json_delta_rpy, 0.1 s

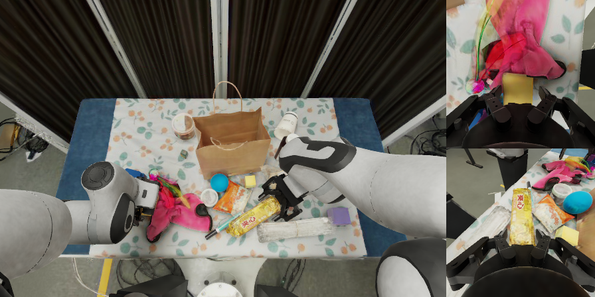R 358 -127 31, -39 51 -76, 80 60 -1, 68. L 328 281 35, -1 0 -100, -100 3 1, 85. Camera 201 -14 879, 39 6 -92, 10 -99 -2

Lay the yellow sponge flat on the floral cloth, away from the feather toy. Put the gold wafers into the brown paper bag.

{"right": {"position": {"x": -0.2, "y": -0.5, "z": -1.8}, "rotation": {"roll": 0.0, "pitch": 0.1, "yaw": 0.5}, "grip": 0.48}, "left": {"position": {"x": -0.2, "y": -0.2, "z": -1.3}, "rotation": {"roll": -0.2, "pitch": -0.2, "yaw": 0.4}, "grip": 0.59}}
